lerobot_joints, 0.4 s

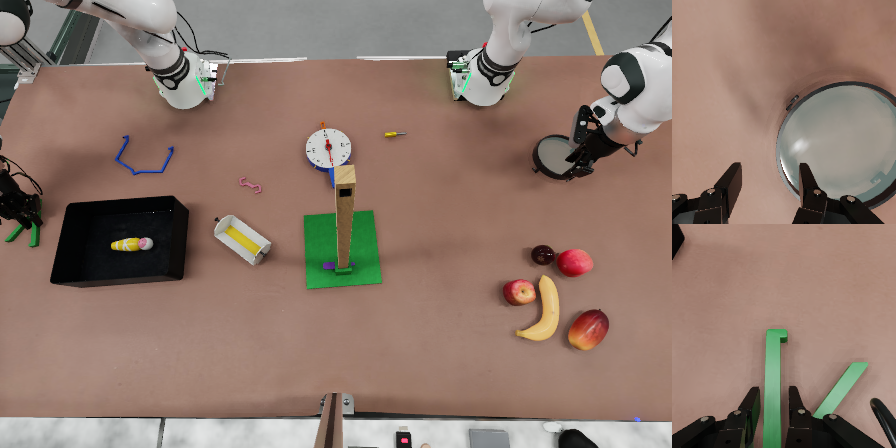R joints -23 40 -26 -113 84 135 -126, 488 -940 18, 55 14 -82, 25 -97 0, 27. L joints -13 -7 42 -158 12 153 131, 343 705 95, 0 0 -100, -92 38 0, 51. Camera 819 26 939, -33 -2 -94, 0 100 -2
{"right_j1.pos": -23.2, "right_j2.pos": 39.8, "right_j3.pos": -26.4, "right_j4.pos": -112.8, "right_j5.pos": 84.1, "right_j6.pos": 134.8, "right_j7.pos": -126.4, "right_grip.pos": 31, "left_j1.pos": -12.8, "left_j2.pos": -7.2, "left_j3.pos": 41.5, "left_j4.pos": -158.1, "left_j5.pos": 11.7, "left_j6.pos": 153.3, "left_j7.pos": 131.1, "left_grip.pos": 57}

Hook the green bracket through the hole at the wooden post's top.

{"right_j1.pos": -23.2, "right_j2.pos": 39.5, "right_j3.pos": -26.5, "right_j4.pos": -112.9, "right_j5.pos": 84.1, "right_j6.pos": 134.6, "right_j7.pos": -126.1, "right_grip.pos": 32, "left_j1.pos": -12.8, "left_j2.pos": -7.2, "left_j3.pos": 41.5, "left_j4.pos": -158.1, "left_j5.pos": 11.7, "left_j6.pos": 153.3, "left_j7.pos": 131.1, "left_grip.pos": 56}
